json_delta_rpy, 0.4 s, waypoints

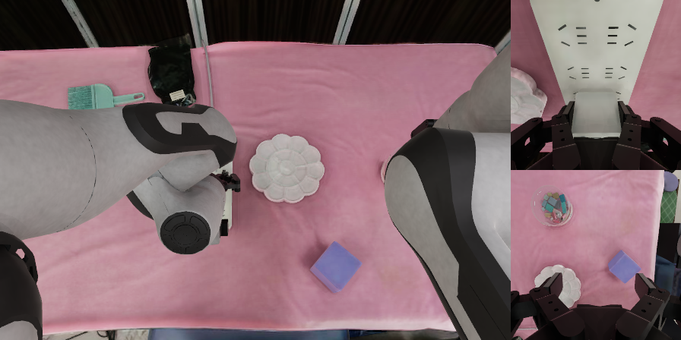R 337 -249 304, 1 -1 -100, -100 -1 -1, 85. L 442 93 59, 57 2 -82, -4 100 0, 47. Camera 145 -10 846, 37 1 -93, 3 -100 0

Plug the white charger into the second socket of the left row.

{"left": {"position": {"x": -0.3, "y": 0.4, "z": -3.2}, "rotation": {"roll": 0.0, "pitch": 0.2, "yaw": 0.1}, "grip": 0.46}}
